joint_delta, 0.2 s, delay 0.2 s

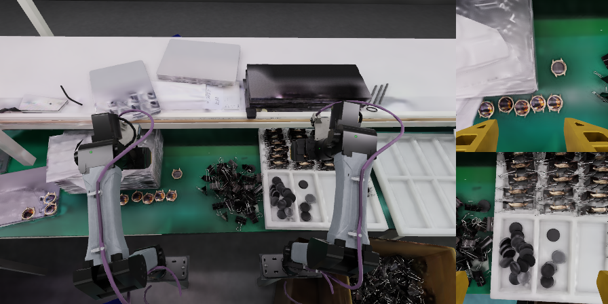R joints -12 78 98 -84 -6 -11, 277 -273 303, 45 1 -89, 1 -100 -1, 93. L joints 12 73 86 -73 6 10, 281 271 278, 51 0 -86, 0 -100 0, 45. Camera -115 14 920, 54 -4 -84, -3 -100 2

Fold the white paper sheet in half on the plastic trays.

L493436301797442413483
